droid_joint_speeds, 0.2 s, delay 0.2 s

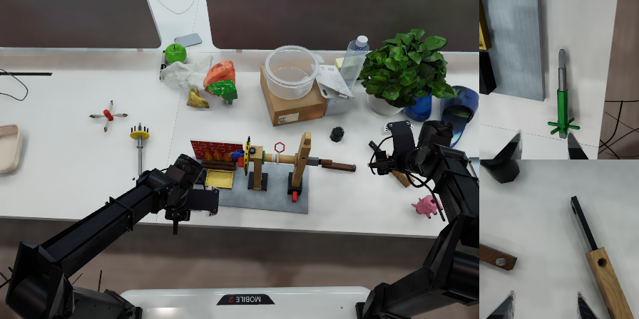R joints -20 94 64 -31 -16 -24, 383 -390 92, 50 11 -86, 14 -99 -5, 41. L joints -31 89 59 -47 -12 65, 285 168 78, 27 6 -96, -96 9 -27, 31. Camera -20 -14 863, 48 3 -88, -2 -100 -4

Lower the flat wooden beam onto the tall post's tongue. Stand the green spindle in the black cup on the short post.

[-0.12, 0.35, 0.41, -0.30, -0.02, -0.52, 0.52, 0.01, 0.00, 0.00, 0.02, 0.01, -0.02, 0.63]
